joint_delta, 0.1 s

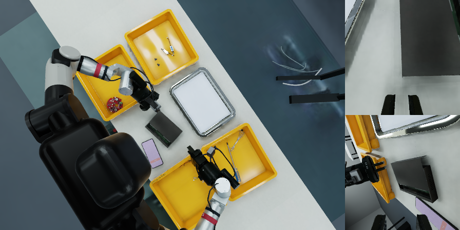R joints -32 -60 28 -87 -119 66 -85, 279 -169 153, -11 83 -55, -22 -56 -80, 29. L joints -28 60 -46 -105 72 33 138, 256 124 50, 14 -61 -78, -98 -22 0, 10. Camera 287 -6 1221, 2 3 -100, 83 -56 0

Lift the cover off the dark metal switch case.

R500500500500500500500501 L496476491522483494497499
